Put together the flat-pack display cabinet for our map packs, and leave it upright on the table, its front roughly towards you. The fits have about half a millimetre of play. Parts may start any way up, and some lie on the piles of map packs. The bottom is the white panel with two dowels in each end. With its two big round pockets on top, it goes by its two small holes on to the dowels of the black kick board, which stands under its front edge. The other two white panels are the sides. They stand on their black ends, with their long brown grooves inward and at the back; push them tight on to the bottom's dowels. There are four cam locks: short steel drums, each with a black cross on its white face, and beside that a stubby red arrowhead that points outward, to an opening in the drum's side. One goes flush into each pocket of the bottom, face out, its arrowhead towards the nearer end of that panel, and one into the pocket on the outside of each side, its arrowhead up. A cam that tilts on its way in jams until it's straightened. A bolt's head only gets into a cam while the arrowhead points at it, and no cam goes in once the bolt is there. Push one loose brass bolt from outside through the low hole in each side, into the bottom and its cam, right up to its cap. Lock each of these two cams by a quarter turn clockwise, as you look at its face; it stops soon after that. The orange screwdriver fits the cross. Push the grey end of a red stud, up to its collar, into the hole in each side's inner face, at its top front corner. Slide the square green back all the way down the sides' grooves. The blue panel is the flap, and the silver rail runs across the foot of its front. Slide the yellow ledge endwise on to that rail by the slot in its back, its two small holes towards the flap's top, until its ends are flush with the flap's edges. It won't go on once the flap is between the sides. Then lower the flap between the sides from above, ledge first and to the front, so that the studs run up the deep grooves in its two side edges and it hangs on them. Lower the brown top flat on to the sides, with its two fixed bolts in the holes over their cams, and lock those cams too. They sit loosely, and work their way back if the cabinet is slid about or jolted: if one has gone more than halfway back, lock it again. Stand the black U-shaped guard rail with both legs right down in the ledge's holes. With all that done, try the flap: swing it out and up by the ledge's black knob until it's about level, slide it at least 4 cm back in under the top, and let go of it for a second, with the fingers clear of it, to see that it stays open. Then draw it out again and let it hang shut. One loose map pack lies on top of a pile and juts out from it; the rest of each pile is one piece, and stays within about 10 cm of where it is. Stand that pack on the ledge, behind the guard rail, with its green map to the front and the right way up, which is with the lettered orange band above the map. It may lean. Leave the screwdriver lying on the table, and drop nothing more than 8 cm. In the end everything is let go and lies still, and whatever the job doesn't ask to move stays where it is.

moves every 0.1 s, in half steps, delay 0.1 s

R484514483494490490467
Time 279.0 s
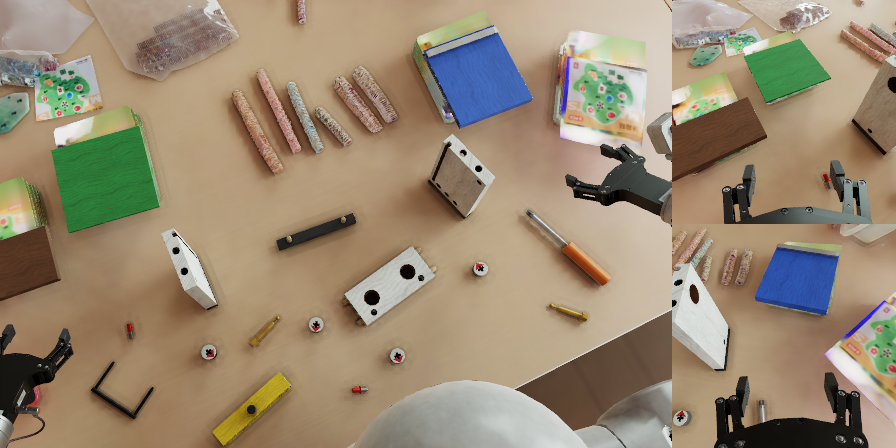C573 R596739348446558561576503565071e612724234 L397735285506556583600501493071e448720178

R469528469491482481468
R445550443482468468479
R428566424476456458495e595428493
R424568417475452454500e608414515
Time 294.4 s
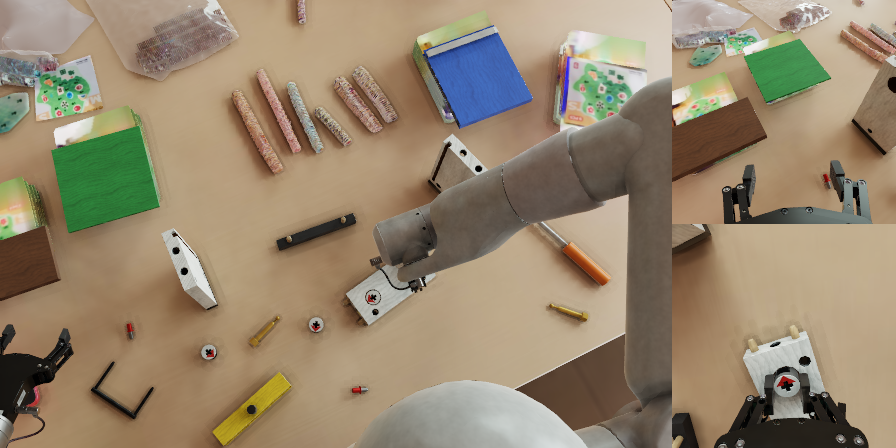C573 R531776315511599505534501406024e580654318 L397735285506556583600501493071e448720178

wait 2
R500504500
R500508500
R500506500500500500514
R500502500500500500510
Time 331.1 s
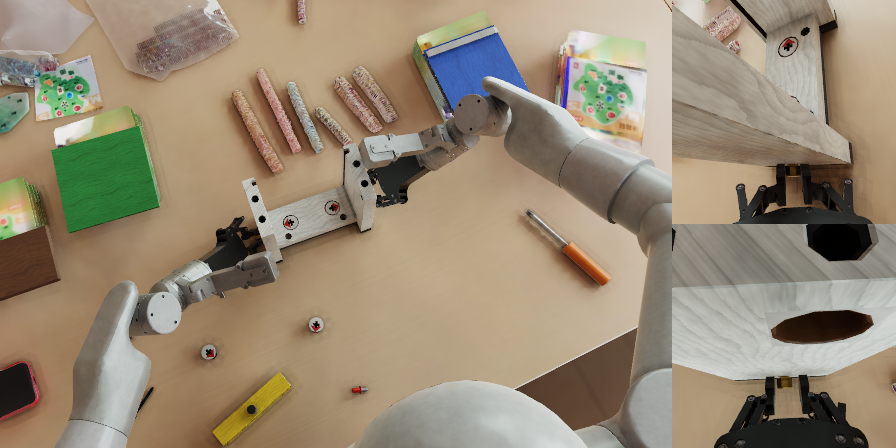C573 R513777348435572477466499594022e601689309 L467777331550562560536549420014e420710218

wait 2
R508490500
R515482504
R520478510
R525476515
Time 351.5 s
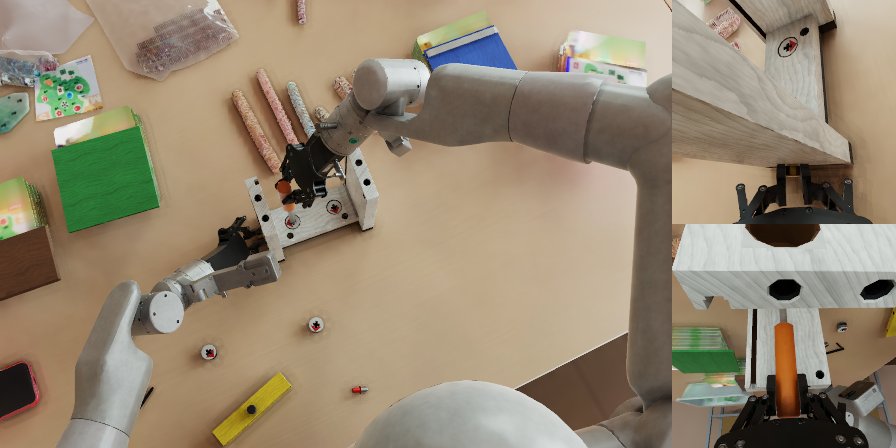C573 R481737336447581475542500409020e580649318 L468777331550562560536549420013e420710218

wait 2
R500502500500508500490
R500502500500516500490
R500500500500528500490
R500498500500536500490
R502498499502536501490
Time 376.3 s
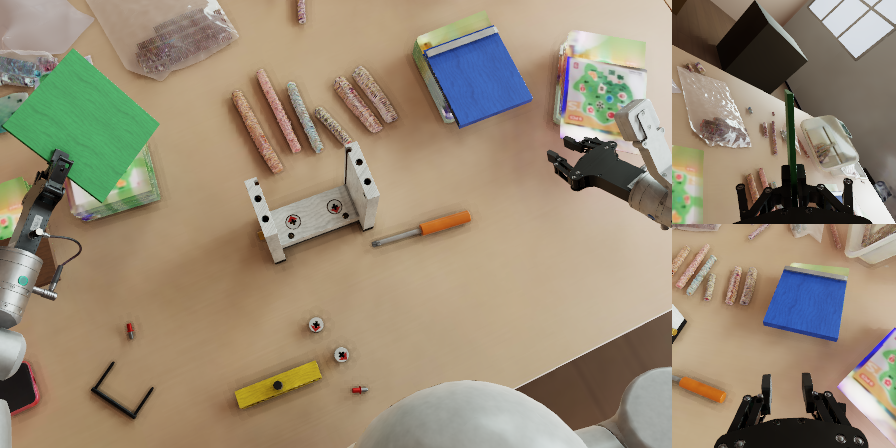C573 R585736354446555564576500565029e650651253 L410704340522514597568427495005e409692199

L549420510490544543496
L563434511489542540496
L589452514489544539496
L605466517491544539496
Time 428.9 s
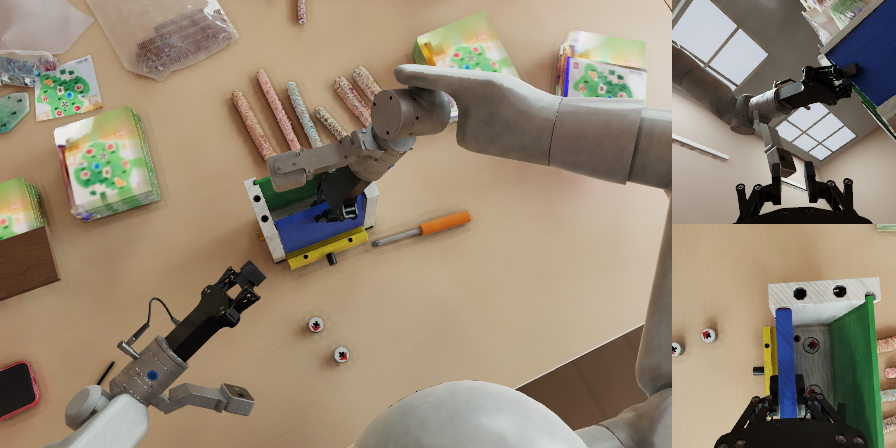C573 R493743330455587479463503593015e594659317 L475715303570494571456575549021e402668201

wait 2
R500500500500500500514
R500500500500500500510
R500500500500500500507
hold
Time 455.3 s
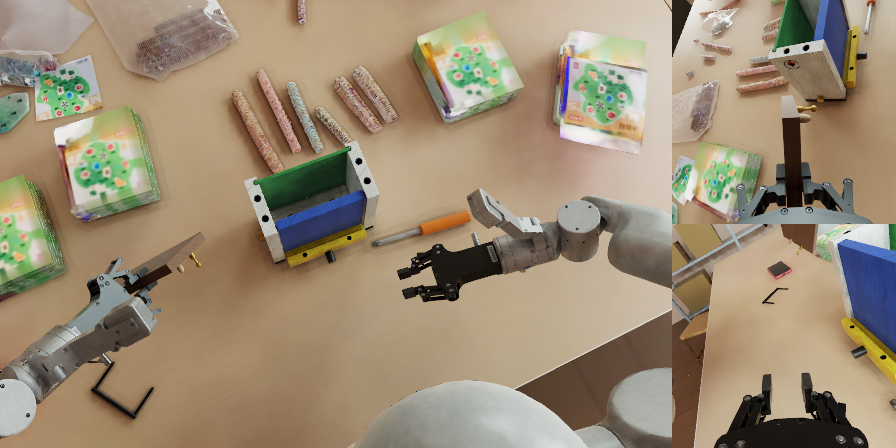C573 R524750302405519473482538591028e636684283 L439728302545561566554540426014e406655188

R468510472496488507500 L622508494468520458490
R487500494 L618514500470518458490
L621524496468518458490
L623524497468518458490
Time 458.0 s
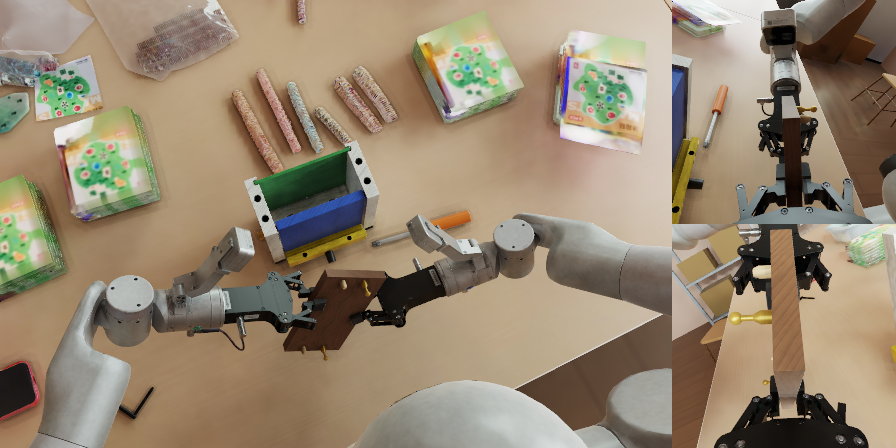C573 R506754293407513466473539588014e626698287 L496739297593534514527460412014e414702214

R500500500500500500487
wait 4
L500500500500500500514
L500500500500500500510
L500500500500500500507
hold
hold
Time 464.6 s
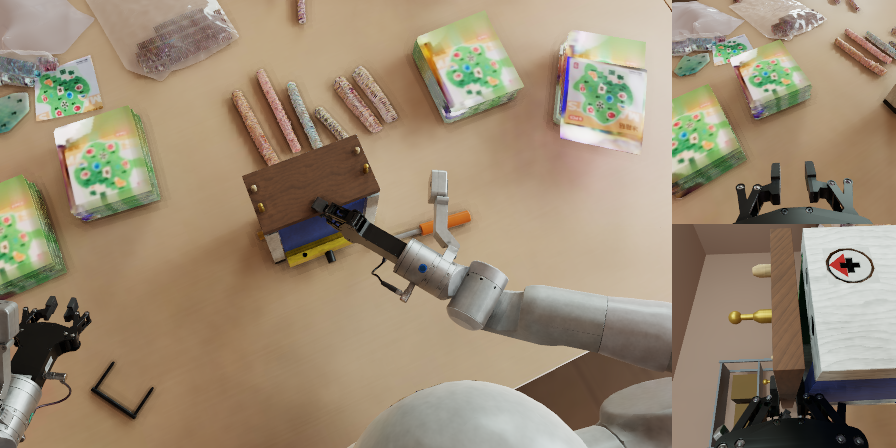C573 R493735331414500552500600501014e623711273 L404736295506556583600500493023e408640189

hold
R500500500500500500514
R500500500500500500505
hold
hold
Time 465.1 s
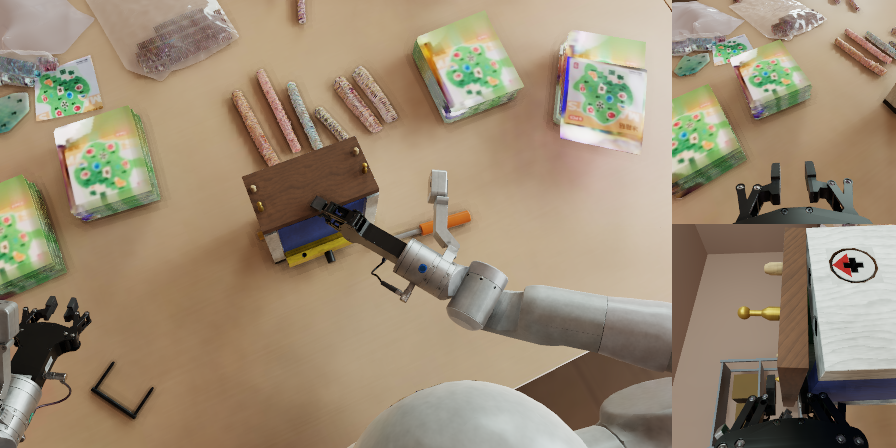C573 R493734330414499551500600502020e623711273 L404736295506556583600500493023e408640189

hold
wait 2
R517500490
R535500479
R544502475
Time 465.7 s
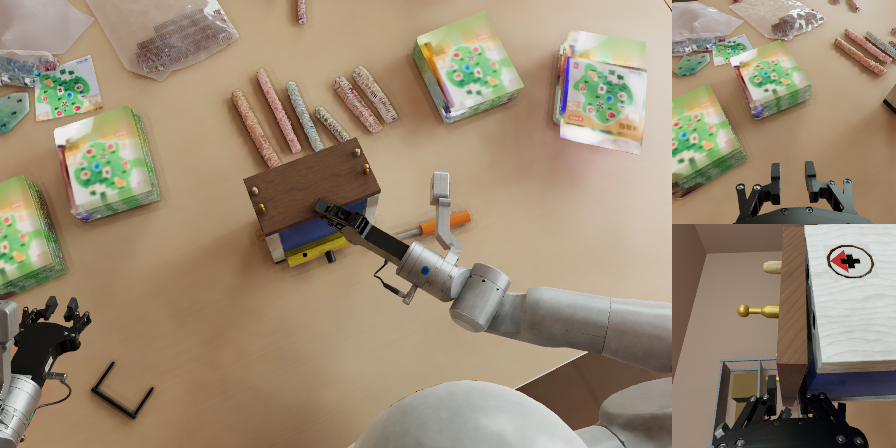C573 R494734329414499551500600501019e625710273 L404736295506556583600500493023e408640189

R544502477
R527502487
R511502497
hold
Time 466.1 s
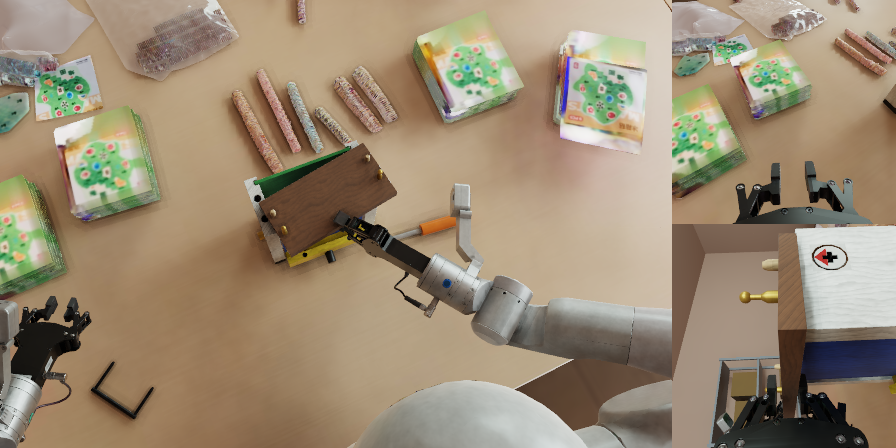C573 R501735325414500551501600501019e630706270 L404736295506556583600500493023e408640189

R501496502
R500496500
R500496500
hold
hold
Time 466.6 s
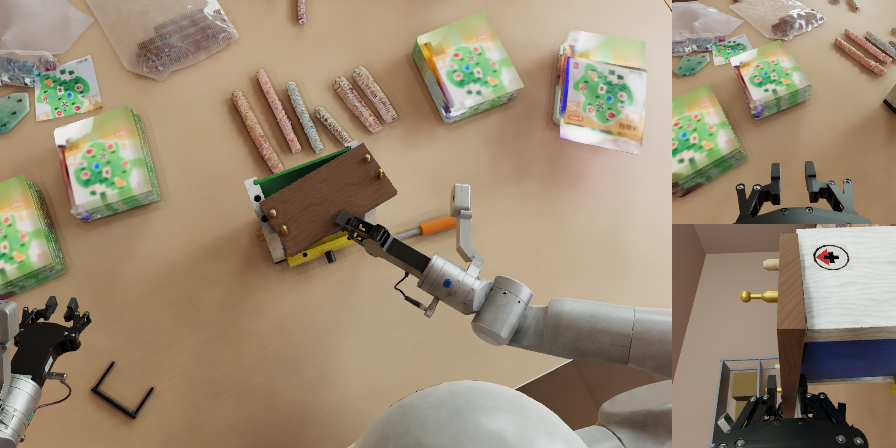C573 R501735325414500551500600501019e630706270 L404736295506556583600500493023e408640189

R502506501
R502512501
R496512505498494499500
R492506506498488499500
R495500509500494500481
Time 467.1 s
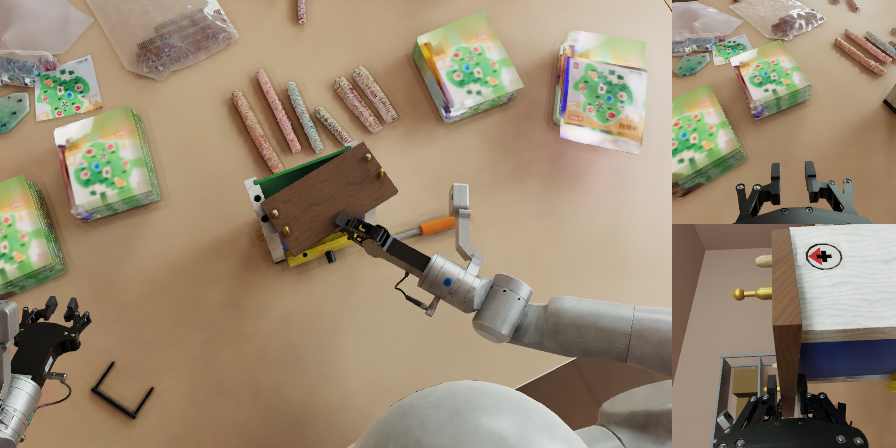C573 R501736325413500549500600500019e630706271 L404736295506556583600500493023e408640189

R500500506500500500481
R500502500500500500487
R500502500500500500487
R500500500500500500487
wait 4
R500482500 L526500495504512499506
R500462500 L553502490507524496506
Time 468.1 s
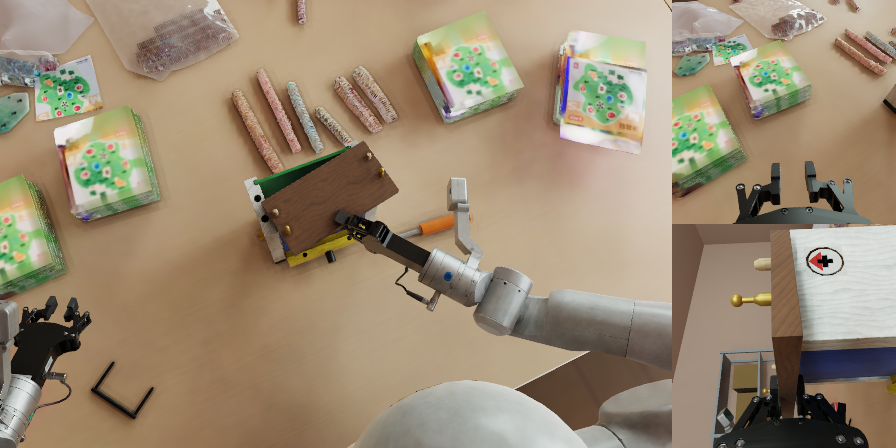C573 R500736326412500547500600500014e630706272 L405736295508555583600500491023e408641189

R492456485519492499490 L581506479511538491500
R486462469535484499490 L601504474515548490500
R479478455548476501490 L606506471515550490500
R477492450556472499490 L607506474515550490500
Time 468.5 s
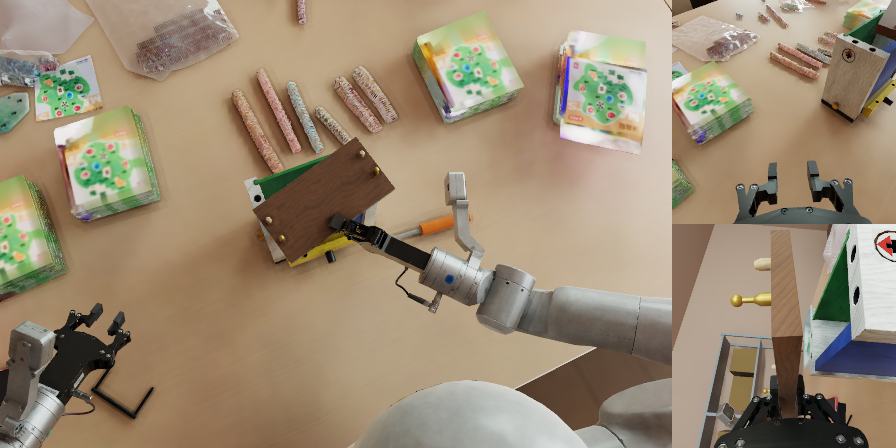C573 R498728321408492539499598518014e630704273 L424737291537546581592496461028e407645189

R476504452556474499490e478524504 L604506475515550490500
R475506454556474501490e474526503 L606502478517550490500
R479518457556474501490 L605500479517550490500
R478528461558472500490 L605498479518550488500
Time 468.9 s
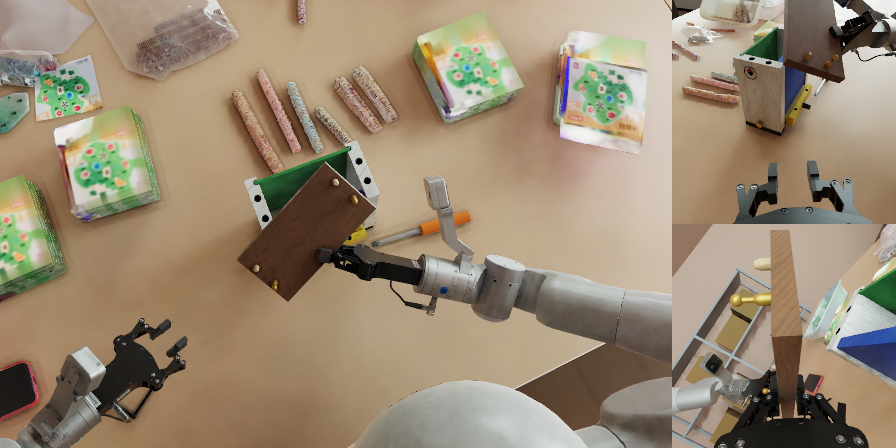C573 R494729309403481513492581557014e626708275 L447739284569534564569496428028e405657190

R479536465560472500490 L582496488515540490500
R480540467560472502490 L564496493512530493500
R479544469560472502490 L531496500507514498500
R479546471560474500490 L507496504
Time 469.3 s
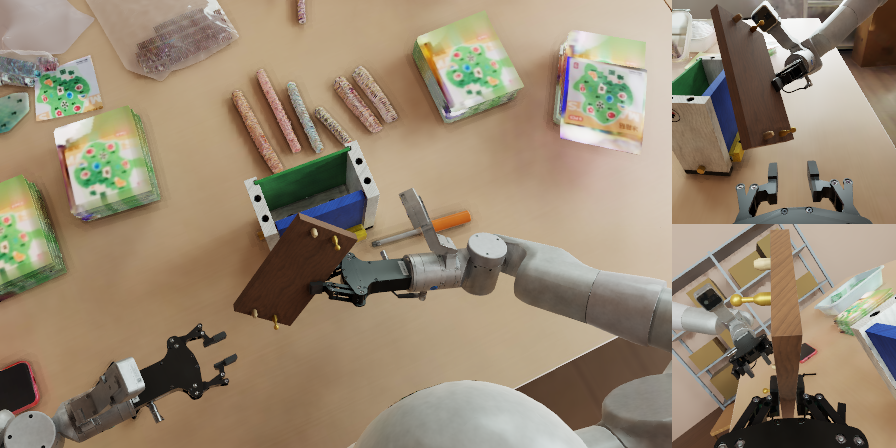C573 R490738300403482483476549584014e618711280 L463739280585524546548499412028e405671191

R479546471558474500490e451518520 L497498503
R481544470558472501490e452518518 L497498503
R483532479545478502490 L497498503
R483524485535484501490 L497496503
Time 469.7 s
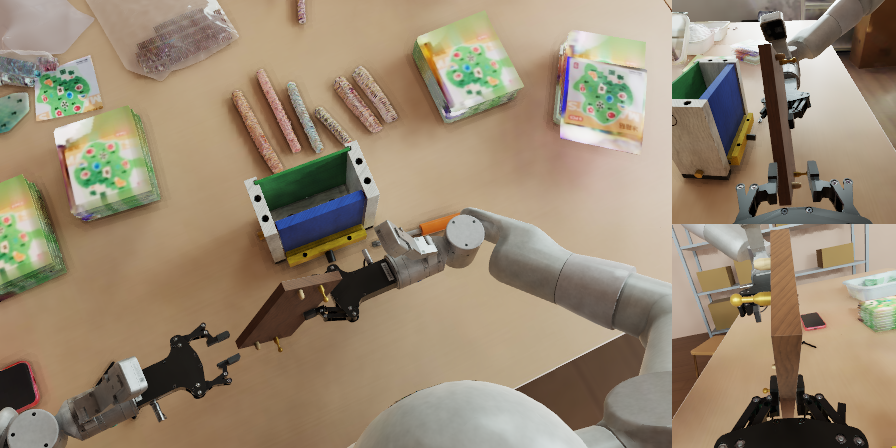C573 R487749293409496458458511590014e609714285 L464739280586524546547499412028e405672191

R491512493518492501490
R496500501
hold
hold
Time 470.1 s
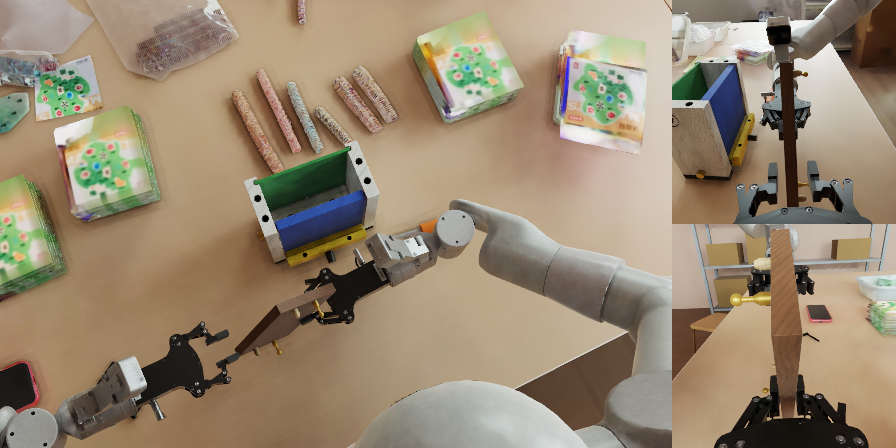C573 R486751292412501453453500588014e606714287 L464738281586524546547500412028e405672191

R498496499
R498496499
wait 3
L516504509
L533508515
L544508521
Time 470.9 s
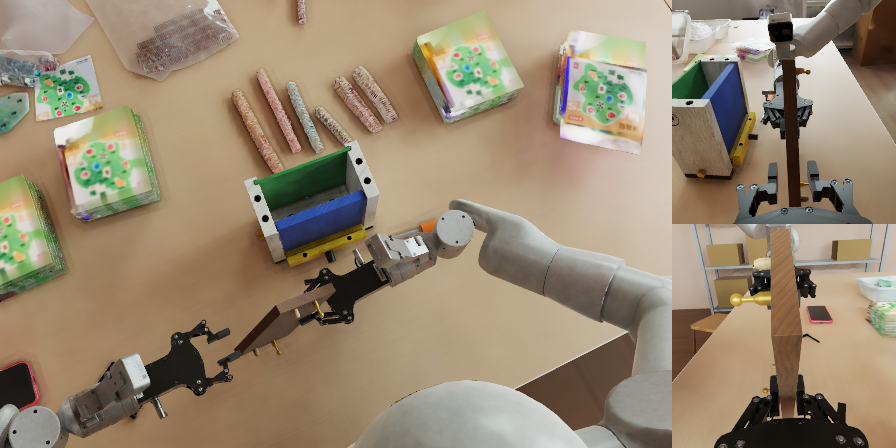C573 R486751291412501453453500588014e606714287 L465739282585525546547500412028e405673191

L544508521
L542508520
L539508517
L525504509501500498471
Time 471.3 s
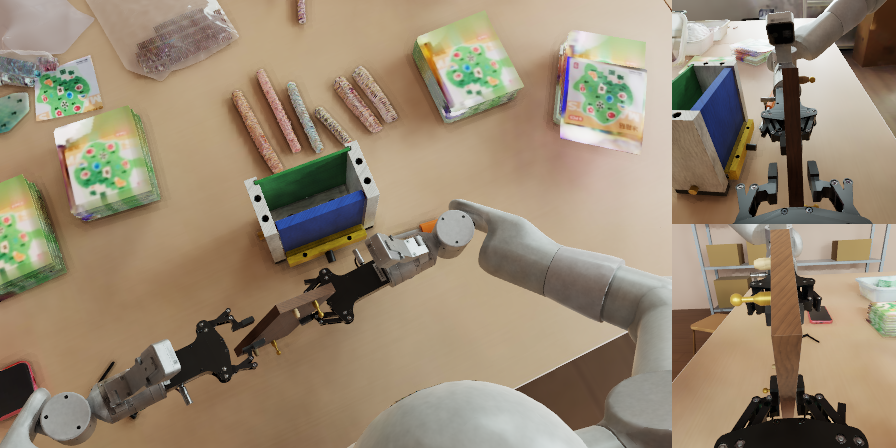C573 R486751291412500453453500588014e606714287 L473741286585525546547500412028e406679192

L510502501501500498471
L502502499501500498484
L502502499501500498487
L502502499500500500487
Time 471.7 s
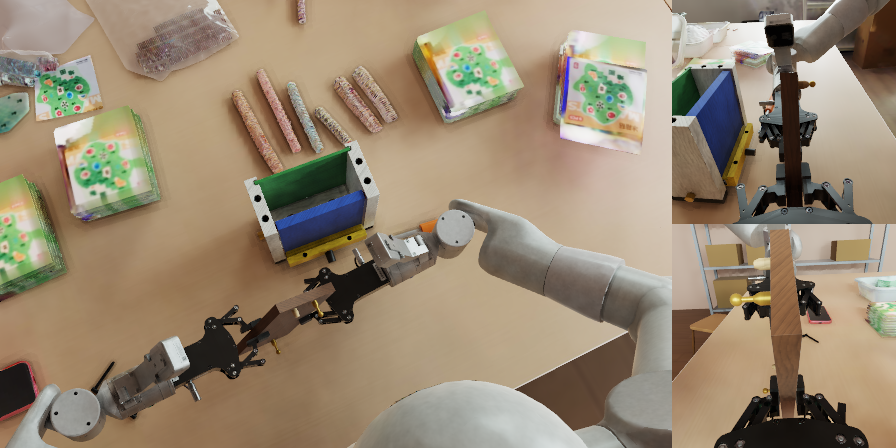C573 R486751292412500453453500588014e606714287 L475741287585524546547500412014e406681193

L502502499498500499487
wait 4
R500500500502500501514
R500500500502500501510
R500500500500500500507
hold
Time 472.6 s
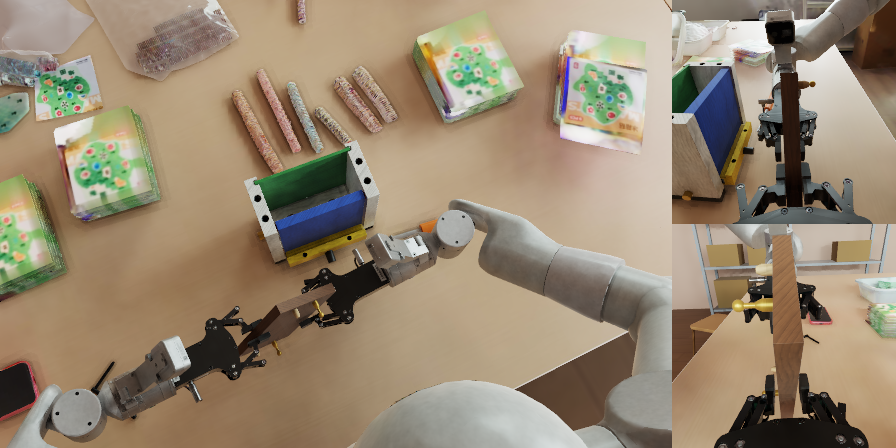C573 R486751291412500453453500588023e606714287 L475742287585524546548499412014e407681193

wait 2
R520502512
R540502521
R550502528
R550502528
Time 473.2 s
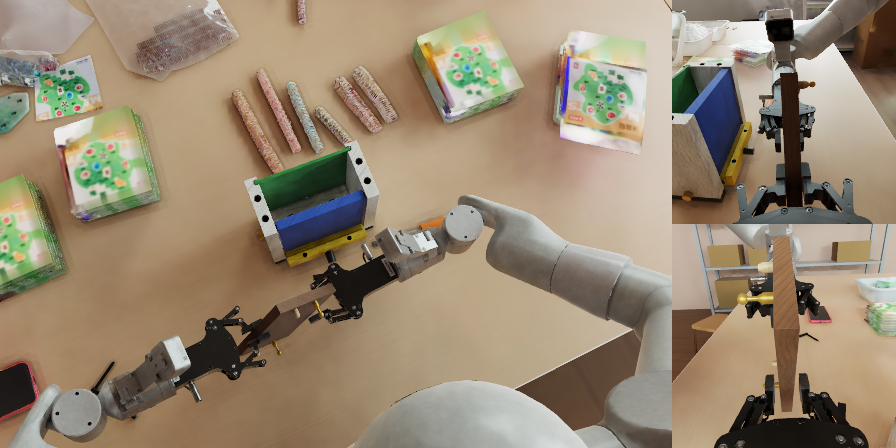C573 R491751294412500453453500588023e608713287 L475742287585524546548499412014e407681193

R530502519
R510502507
hold
hold
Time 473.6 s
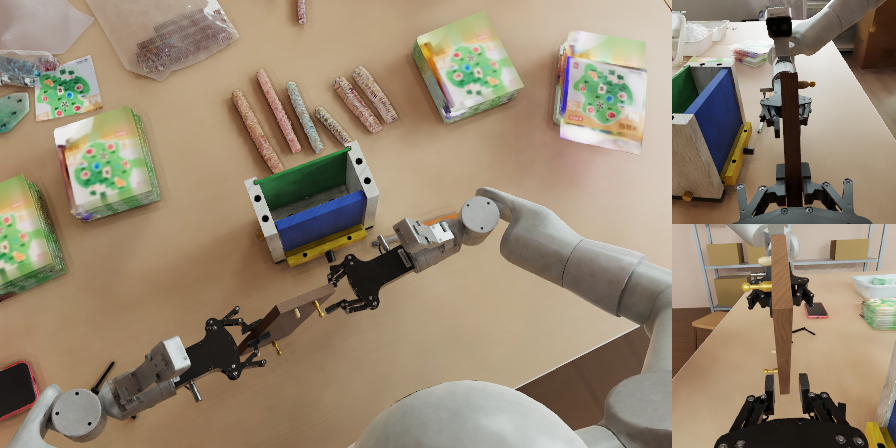C573 R496751297412501453453500588023e612711287 L475742287585524546548499412014e407682193

R523490515499510496500 L509474513515504498490
R546478529498520491500 L520448526530508498490
R580470547496532484500 L530416542547510496490
R600462557495542480500 L536394551559512496490
R612462560496544476500 L530390558563508503490
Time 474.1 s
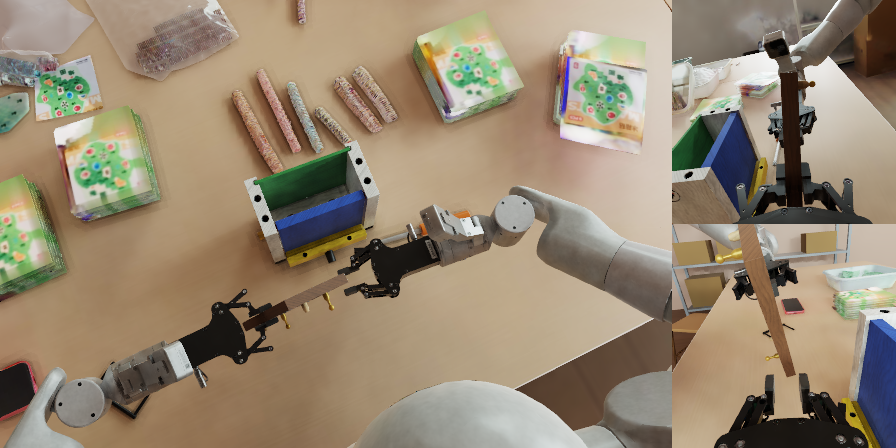C573 R506745305405506470470505595023e625702283 L480729292589510545542521412014e407685195

R613462558496542476500 L520394562562502507490
R613466558496542476500e575378452 L517408581551488518490e513538522
R613470558496542476500e558372456 L513424601540476530490e514538525
R611482556494542476500 L532430588537472533490
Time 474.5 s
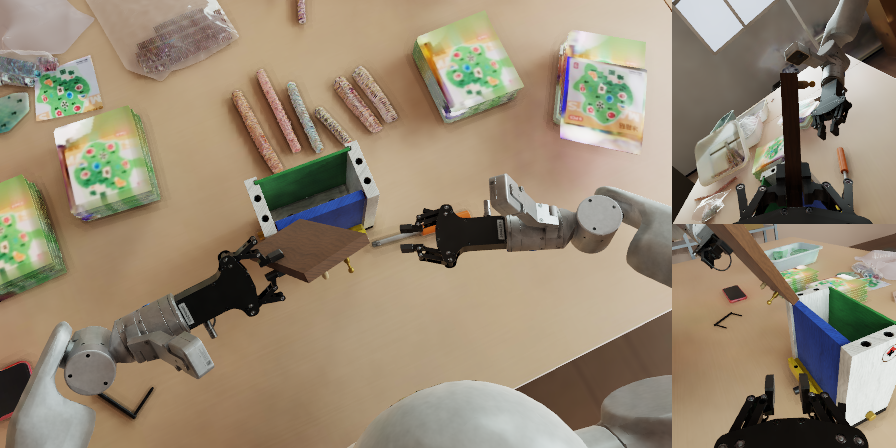C573 R527736319402520502504509599023e642678274 L484710308587503550539559429014e410693200

R613488556494542476500 L553436571538470535490
R614494559496542476500 L576442540544478537490
R614502559497542474500 L588446520548486538490
R614510561496542476500 L566498539539484540490
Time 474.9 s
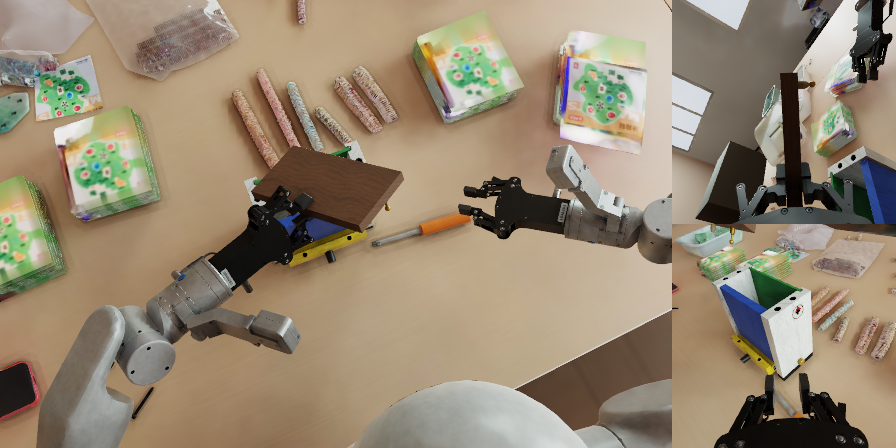C573 R550732333412536532537510592023e647654269 L495699321573509568528587459014e413700206

R613512563496542478500 L536544566532478542490
R613514563496542478500 L541564569530472542490
R613512563496542476500 L558560562531472540490e569570550
R591510552497534482500 L568518525532470519490e577570528
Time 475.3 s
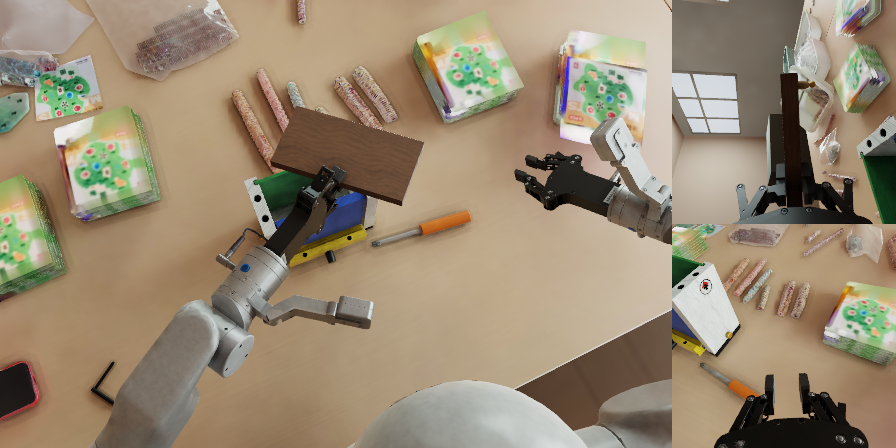C573 R574735347433550555565504575023e645641266 L504708334556511582501599486014e421711215

R568506540497526487500 L562478501532464503490
R536504520498514491500 L526498482520460495490
R511498505 L487526480511456491490
L447576481498450493490
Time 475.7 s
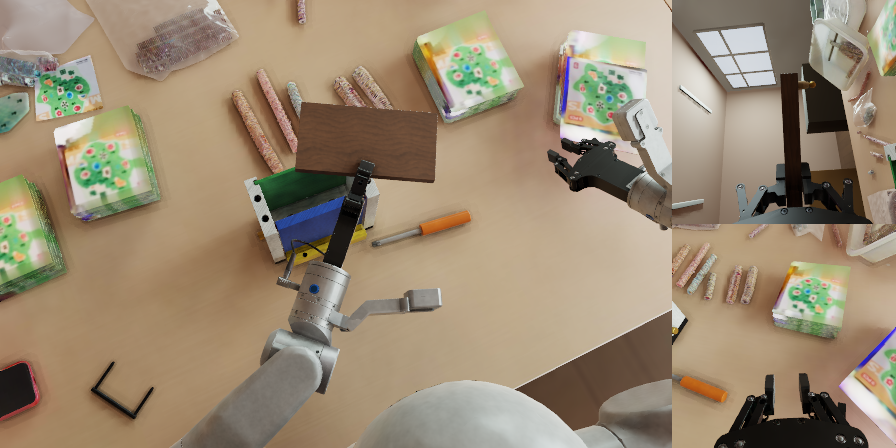C573 R585736353447556564576500565023e644637265 L510708336528496596497600505014e436723217

L428604484491446493490
L437594487491456495490
L457570490493468496490
L477532494496482499490e534512482
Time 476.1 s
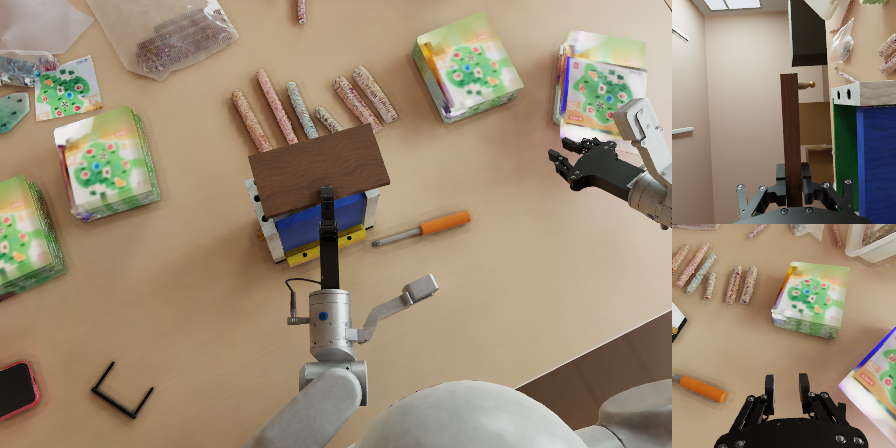C573 R585736353447556564576499565023e644637265 L497726333494500600500600500014e447729209

L494508498e518506488
hold
hold
hold
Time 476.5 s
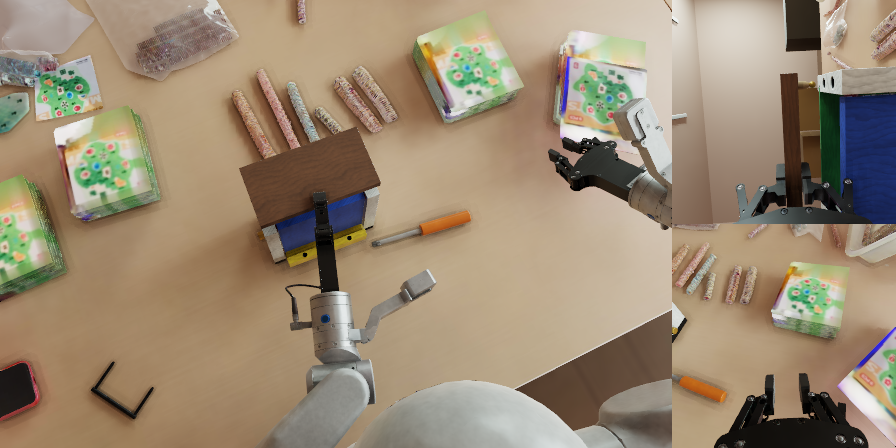C573 R585736353447556564576499565023e644637265 L495728333489501599500600499014e451730207

hold
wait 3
L501506498
L501512496502500501490
L501516496
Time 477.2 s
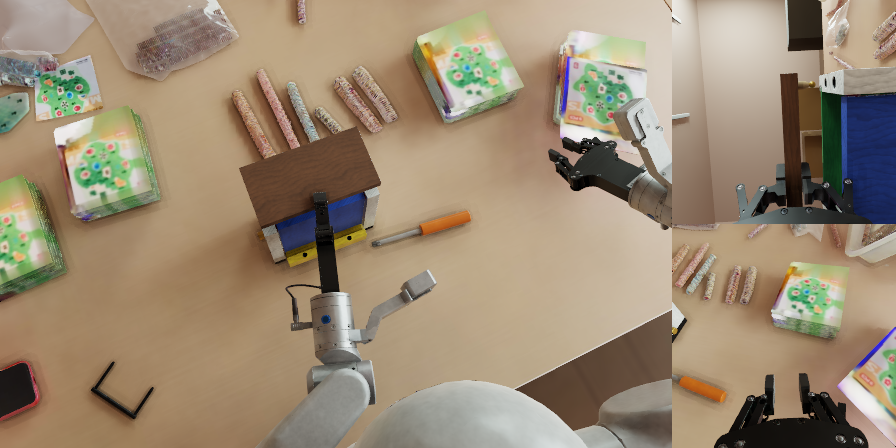C573 R585736353447556564576499565023e644637265 L495728332489500599500600500014e451730207

L502514499
L502510501e515504490
L500508500e516504488
L498510499
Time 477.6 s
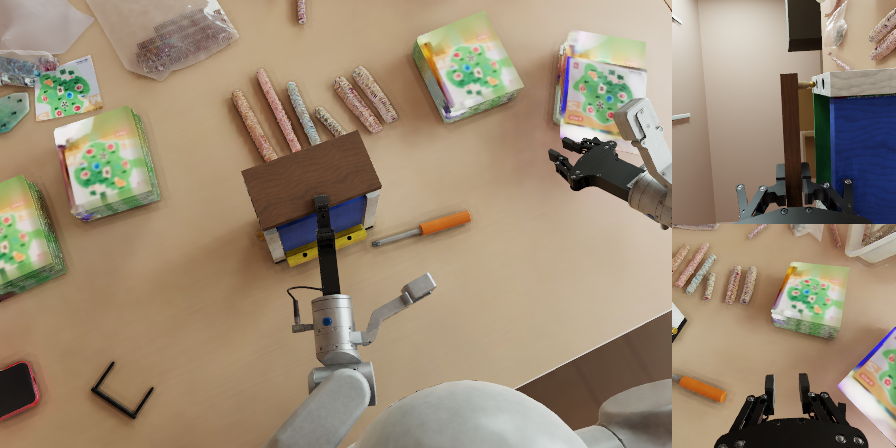C573 R585736353447556564576499565023e644637265 L495731332489500599500600500014e453731206

L500510500
L500510500
L500508500
L500506500
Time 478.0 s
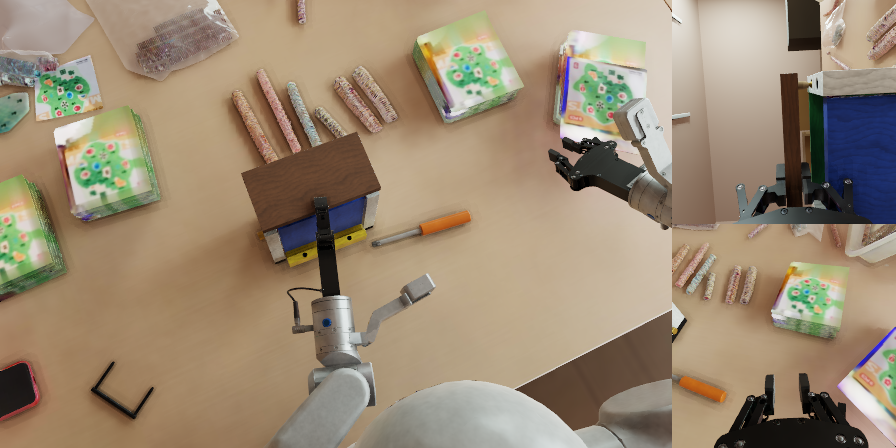C573 R585736353447556564576499564023e644637265 L495732332489500599499600500014e454731205

L500504500
hold
hold
L500508500
L500512500
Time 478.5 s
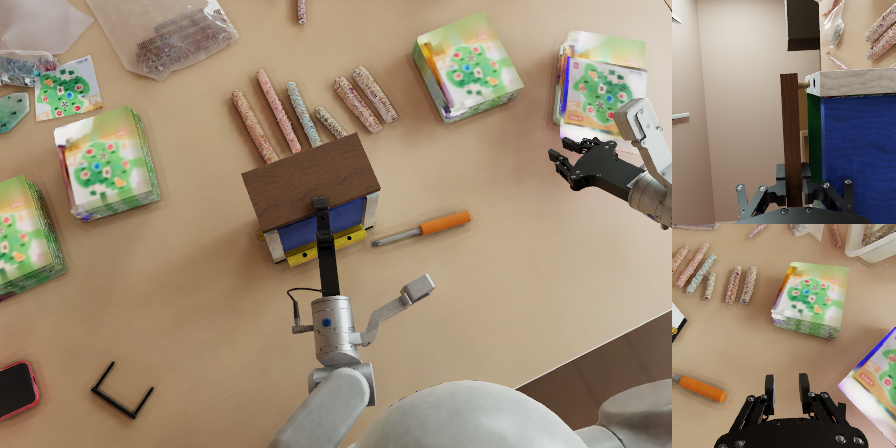C573 R585736353447556564576499564023e644637265 L495733332489500599500600500014e454731204

L500514500
L500512500
L500508500
hold
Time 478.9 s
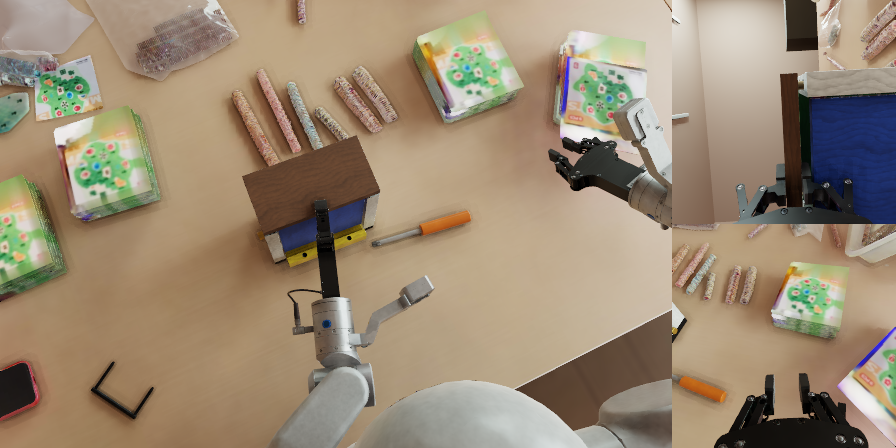C573 R585736353447556564576499564023e644637265 L495735332489500599500600500014e454731204

hold
hold
L500500500500500500514
L500500500500500500505
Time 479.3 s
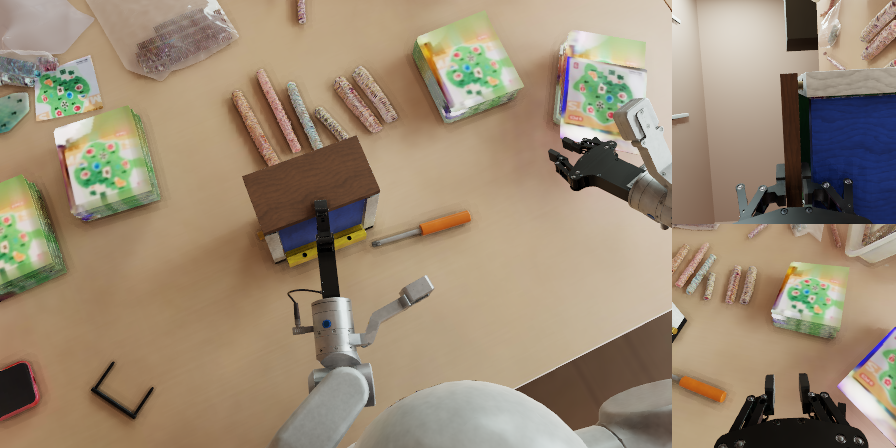C573 R585736353447556564576499564023e644637265 L495735332489500599500600500014e454731204

hold
hold
hold
hold
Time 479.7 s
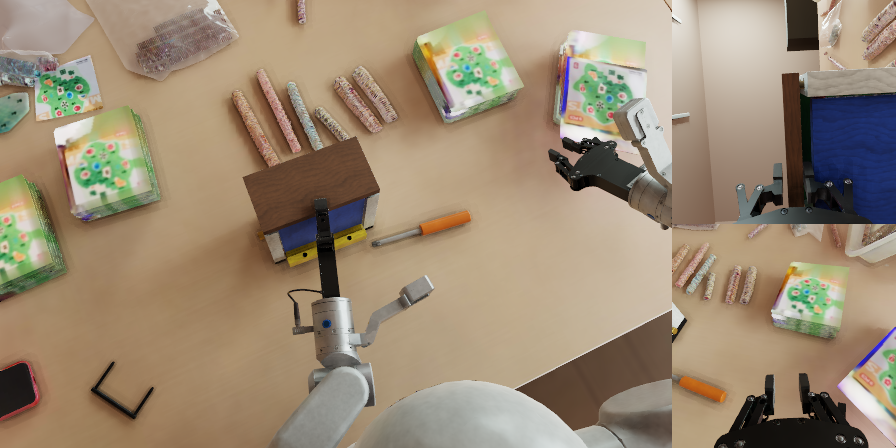C573 R585736353447556564576499564023e644637265 L495735332489500599500600500019e454731204

hold
L503500480
L505500460
L508502450
L508502450
L506502471
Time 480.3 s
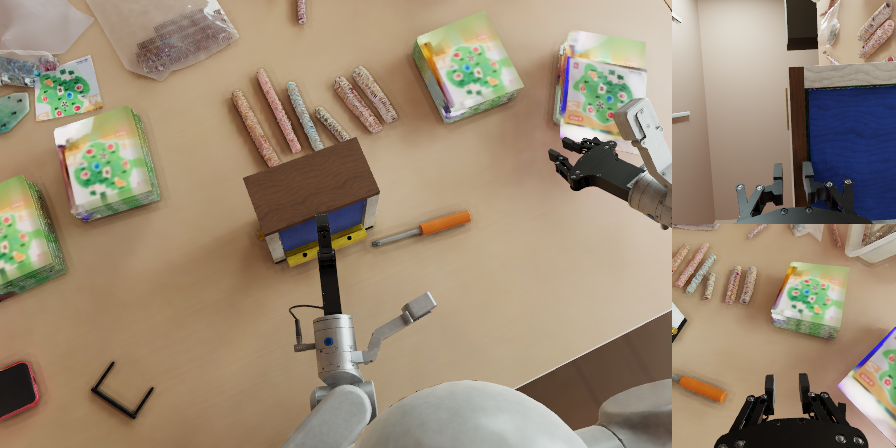C573 R585736353447556564576499564023e644637265 L496735325488500599500600500018e454730199

L503502488e506498487
Le506500493
hold
hold
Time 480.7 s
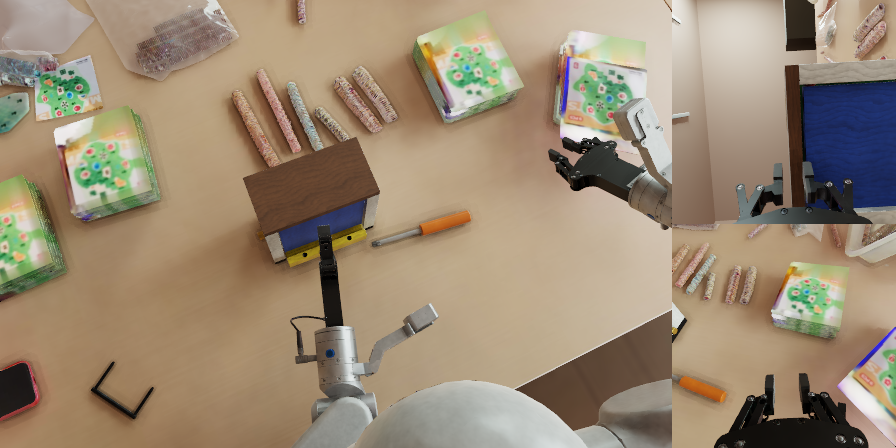C573 R585736353447556564576499564023e644637265 L496736322489500599499600500018e453729196

hold
R477486492499486496512 L475500485498504485500
R455470481497472489512 L450502470493508471500
R440464477496460484508 L408508456493502459500
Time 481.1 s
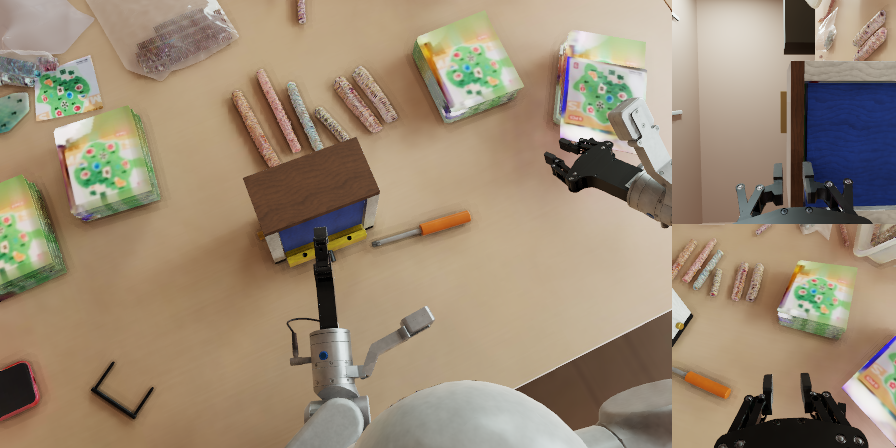C573 R582735352444558559572498569029e644637265 L493735320491502600508600498018e451727192

R433470473495454482500 L383508451496496447500
R435510474495446480500 L370512460498488446500
R439548475494440478500e522600533 L369516470500482448500
R444590476492440477500e523680536 L370512474494486446500
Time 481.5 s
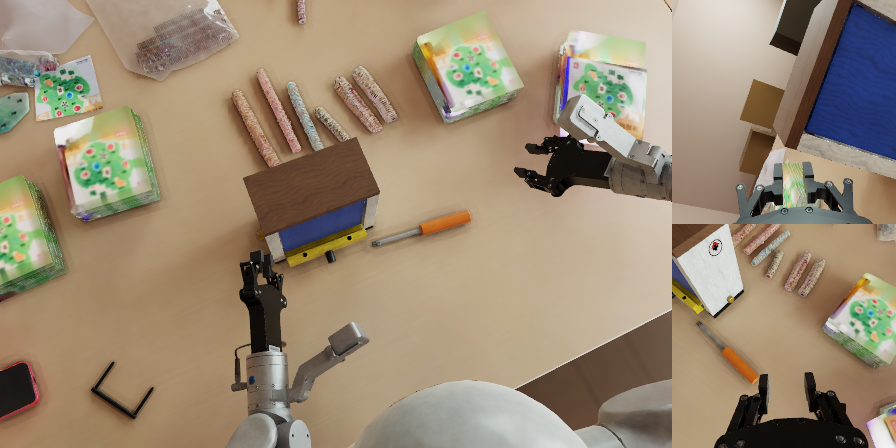C573 R570734346437570534540492591034e644640267 L470738312489508599547588498018e442717178

R461562491494464490500 L421506484493496471500
R451552497495470496500 L423496487492500471500
R472550496498470491500 L449502490491500473500e489474478
R453572491494464492500e455648529 L419490484487498473500e480458474
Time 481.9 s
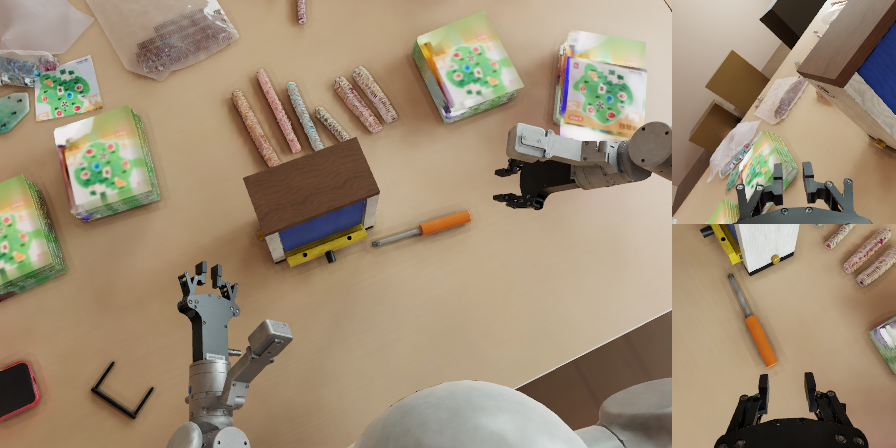C573 R563749342440579511508493599034e645669273 L452739309489517598571570495018e437708170

R456602486493446479500e428648551 L393496474477498450500
R442592486491454489500 L365484469474496451500
R449562496496464493500 L366488465472494453500
R474528503499482496500 L363490462469488454500
